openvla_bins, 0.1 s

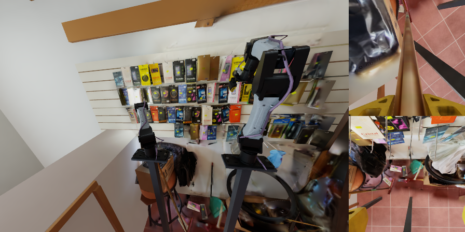R 414 -165 617, 12 62 77, 99 0 -15, 82. L -162 394 859, 28 91 30, 69 3 -73, 22. Camera 672, -7 -93 -36

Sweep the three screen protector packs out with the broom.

128 128 128 128 128 128 225 137 127 123 130 127 129 0
